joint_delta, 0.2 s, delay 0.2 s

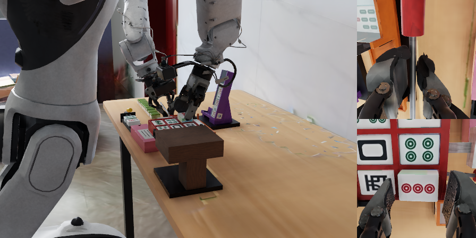R joints 33 -78 -61 -100 -96 -34 -42, 276 -128 138, -41 2 -91, 4 100 0, 56. L joints -6 -61 46 -121 44 20 -37, 294 60 78, 33 -33 -88, -93 8 -37, 7. Camera -75 -1043 442, 33 89 -31, 94 -34 0

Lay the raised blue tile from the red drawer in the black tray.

R499500500499500500500496 L500500500500500500500493
